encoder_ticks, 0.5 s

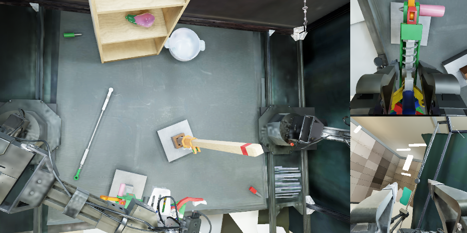R joints -19 -36 23 -56 -64 58, -88 -183 608, -61 55 57, 79 48 39, 44. L joints -30 14 -9 0 85 -19, -213 109 178, 0 1 -100, 98 -20 0, 26. Camera -4 200 850, 6 -26 -96, -1 -97 26
1830,1637,2311,1410,1323,2712,44,1706,2212,1941,2042,3017,1828,26

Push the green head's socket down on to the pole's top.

1939,1689,2289,1588,1067,2514,44,1702,2221,1855,2040,3088,1584,14
